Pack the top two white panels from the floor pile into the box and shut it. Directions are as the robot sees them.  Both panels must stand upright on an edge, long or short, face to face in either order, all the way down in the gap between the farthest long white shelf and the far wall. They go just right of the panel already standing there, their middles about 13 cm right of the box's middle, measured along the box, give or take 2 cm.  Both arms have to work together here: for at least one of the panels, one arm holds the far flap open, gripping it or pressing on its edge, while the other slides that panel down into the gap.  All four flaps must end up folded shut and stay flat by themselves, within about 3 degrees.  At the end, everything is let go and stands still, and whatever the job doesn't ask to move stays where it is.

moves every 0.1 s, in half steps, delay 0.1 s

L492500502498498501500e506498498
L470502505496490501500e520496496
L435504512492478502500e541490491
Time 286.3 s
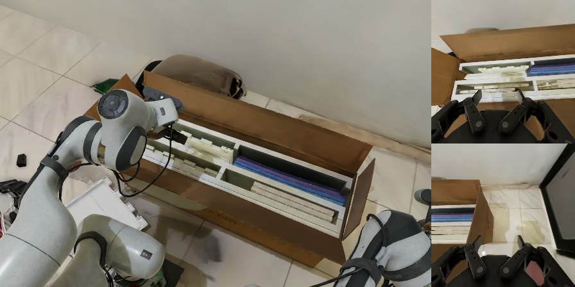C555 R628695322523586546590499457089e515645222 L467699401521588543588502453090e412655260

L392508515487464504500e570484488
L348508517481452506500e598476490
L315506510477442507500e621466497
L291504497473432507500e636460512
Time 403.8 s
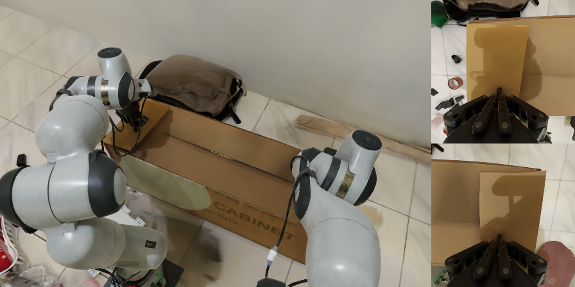C555 R591736357499600501592501462000e538628256 L428732429502600499591498458000e434628316

R492508494497506499500 L489502491
R492508494497506499500 L487500493
R492508494 L488500495
R493508492 L488502495
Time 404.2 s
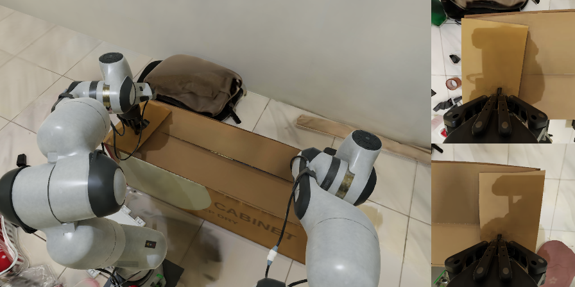C555 R591735357499600501592501460000e538628256 L429735428502600499591498458001e434628315

R493508492 L488504495
R493508492 L488502495
R493508492 L488502495
R493508492 L486502496
R493508492 L486502496
R493508492 L486502496
R493508492 L486502496
R493508492 L486502496
R493508492 L486502496
R493508492 L486502496
R493494490497502499540 L486488494503498503540
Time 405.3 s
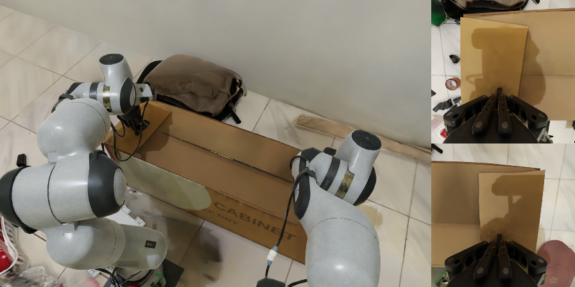C555 R591736357499600501592501460000e538628256 L429736428502600500591498458000e434628315

R492480488497502499540 L485474492503498503540
R491448484497502499540 L484442488503498503540
R493416477497500499540 L482412483501498504540
R493378471497502499534 L478376478501498504535
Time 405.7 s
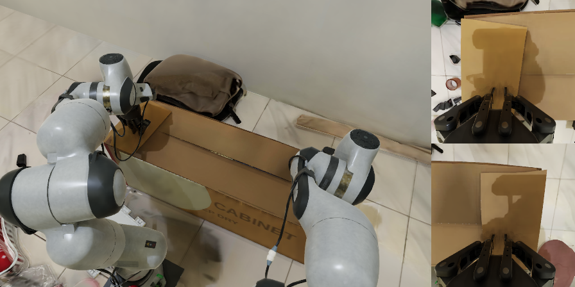C555 R590735357499600500592501460032e537628256 L429734428502600500591498458031e433628314

R492352469499502498521 L474352477501498504523
R492346469499502498507 L471348476504498505511
R492352467 L469356476502498506500
R493380471 L470384478502498506500
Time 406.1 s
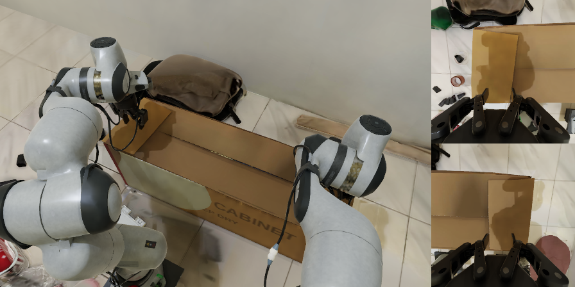C555 R589718355499600500592501460060e535629250 L429717426503600500591497458061e433628308

R496406474 L469408482501498508500
R497440478 L471440488501498508500
R498462482 L472460492501498508500
R498474482 L472472492500498506500
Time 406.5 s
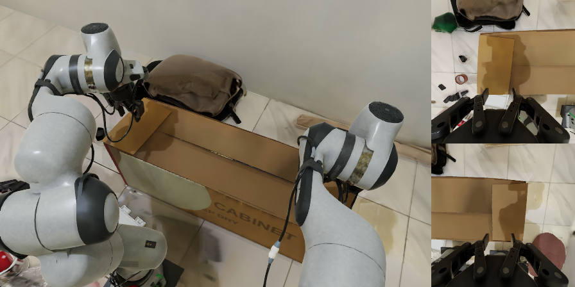C555 R588707354499600501592501460060e533630247 L429706424503600501591498458061e432629304

R498476482 L472476492498498507500
R498476482 L472476490498498507500
R500476481 L472476492500498506500
R501478485 L475478495500498506500
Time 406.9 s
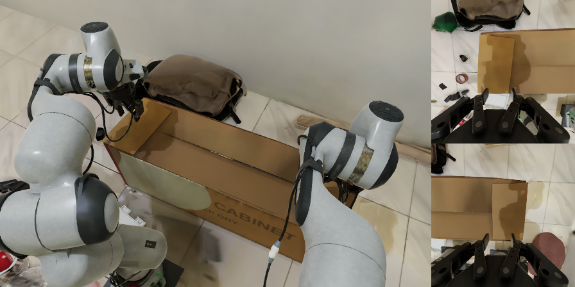C555 R588706353499600500592501460060e533630247 L428706424502600501591498458061e432629304

R502482487 L484484497
R503490491 L492492496
R504496492
R507502496
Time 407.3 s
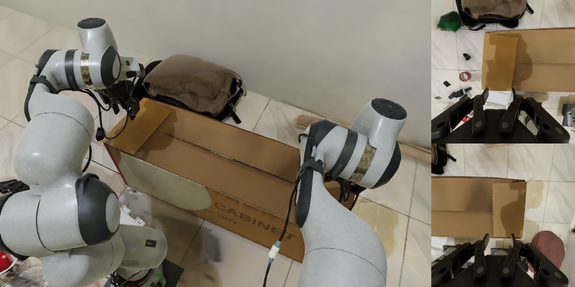C555 R587703352499600500591501459060e533630246 L425703423500600501591500459061e433629303

R507504496
R506506498
R504506499
R502506499
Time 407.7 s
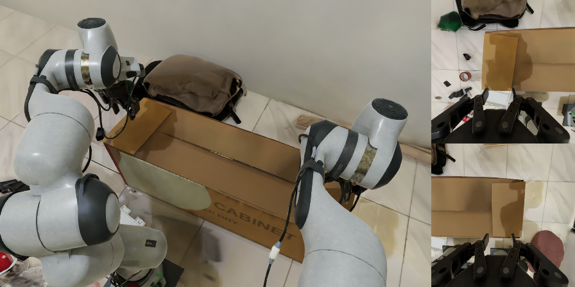C555 R588703352499600500591501459060e532630246 L425703423500600501591500458061e433629303

R500506500
R500506500
R501504502
hold
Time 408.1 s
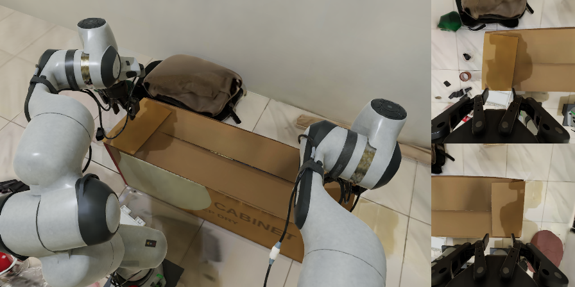C555 R588704351499600499591500459060e532630246 L425703423500600500591500458061e433629303

hold
hold
hold
hold
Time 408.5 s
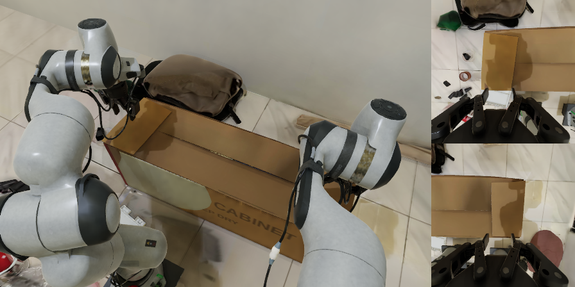C555 R588704351499600499591500459060e532630246 L425704423500600500591500458061e433629303

hold
hold
hold
hold
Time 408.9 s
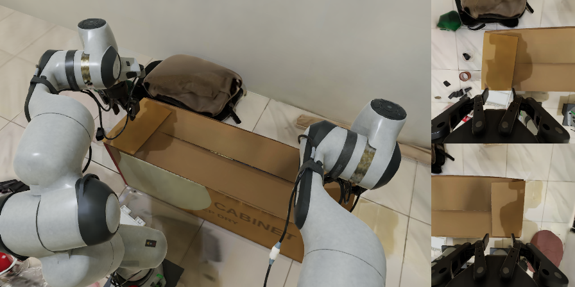C555 R588704351499600499591500459060e532630246 L425703423500600500591500458061e433629303

hold
hold
hold
hold
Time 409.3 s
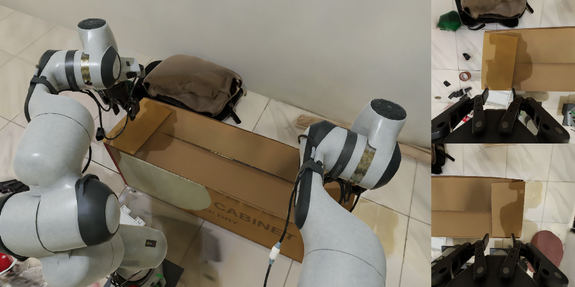C555 R588704352500600500591500459060e532630246 L425703423500600500591500458061e433629303

hold
hold
hold
hold
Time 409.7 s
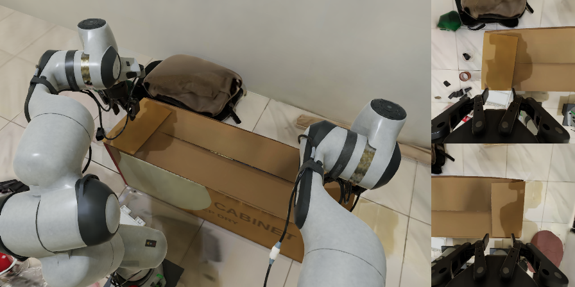C555 R588704352500600500591500459060e532630246 L425703423500600500591500458061e433629303

done
